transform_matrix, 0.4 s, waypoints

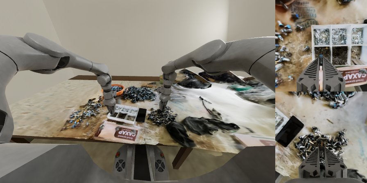R 331 -214 70, 0 -1 -100, 49 -87 0, 20. L 283 262 58, 0 1 -100, -26 -97 -1, 12. Base. Camera -237 23 588, 87 1 -50, 1 -100 0
right matrix: 0.872 0.490 -0.001 0.331 0.490 -0.872 -0.005 -0.214 -0.004 0.004 -1.000 0.070; gripper: 0.020
left matrix: 0.966 -0.258 0.003 0.283 -0.258 -0.966 0.010 0.262 0.000 -0.011 -1.000 0.058; gripper: 0.012
base: 0.000 0.000 0.000

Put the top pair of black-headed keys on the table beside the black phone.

right matrix: 0.737 0.676 -0.004 0.220 0.676 -0.737 -0.003 -0.114 -0.005 -0.001 -1.000 0.079; gripper: 0.015
left matrix: 0.945 -0.326 0.001 0.168 -0.326 -0.945 0.011 0.228 -0.002 -0.011 -1.000 0.073; gripper: 0.005
